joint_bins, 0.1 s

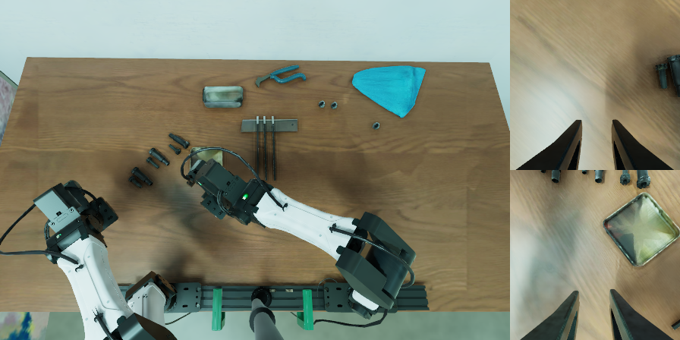R joints 57 106 72 -24 1 1, 259 132 103, 32 44 -84, 82 -58 1, 24. L joints 39 61 38 -38 1 1, 195 417 120, 37 32 -88, 65 -76 0, 25. Camera 33 34 909, 34 -2 -94, 0 -100 2

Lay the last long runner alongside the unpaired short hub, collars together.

129 121 121 126 128 129 68 128 128 128 128 128 128 70
